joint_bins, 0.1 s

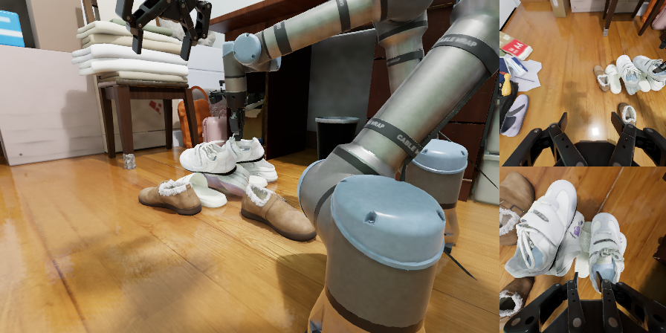R joints -65 -104 -93 -72 79 -6, 605 -143 205, 9 -17 -98, 50 -85 19, 40. L joints -44 -53 -111 -85 71 42, 371 280 414, 47 0 -88, 0 -100 -1, 88. Camera -64 522 339, 66 -71 -26, -73 -68 0

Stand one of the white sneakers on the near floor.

128 128 128 128 128 128 117 128 128 128 128 128 128 255
